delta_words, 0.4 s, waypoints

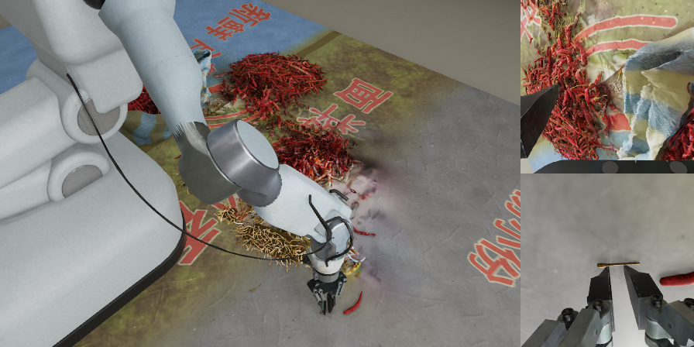R 166 978 473, 9 97 -24, 93 0 36, 14. L -277 788 1256, 58 81 -1, -81 58 -13, 101. Camera 990, 0 72 70, 100 0 0

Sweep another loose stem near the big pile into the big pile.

R left 8 up 1 away 19 tipaway 1 open 1 L right 0 tipaway 0 open 1
